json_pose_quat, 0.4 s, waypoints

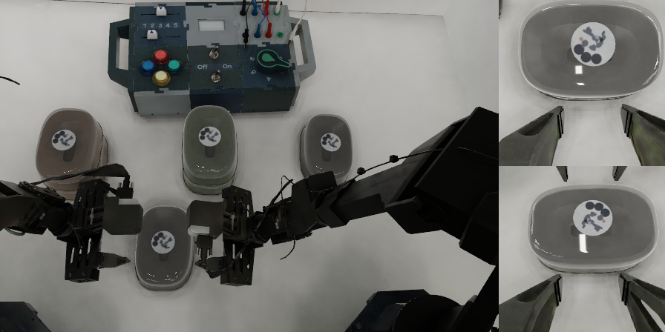R 169 8 44, 2 63 -77, 100 -3 -1, 51. L 177 137 44, -3 -47 -88, -100 3 2, 51. Camera 4 -2 767, 39 -9 -92, -4 -100 8
{"right": {"position": [0.169, 0.008, 0.044], "rotation": [0.236, -0.678, -0.654, -0.240], "gripper": 0.051}, "left": {"position": [0.177, 0.137, 0.044], "rotation": [0.181, 0.679, -0.693, 0.162], "gripper": 0.051}}

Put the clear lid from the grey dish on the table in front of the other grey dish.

{"right": {"position": [0.172, 0.014, 0.042], "rotation": [0.232, -0.679, -0.654, -0.239], "gripper": 0.050}, "left": {"position": [0.179, 0.131, 0.044], "rotation": [0.182, 0.674, -0.698, 0.162], "gripper": 0.050}}
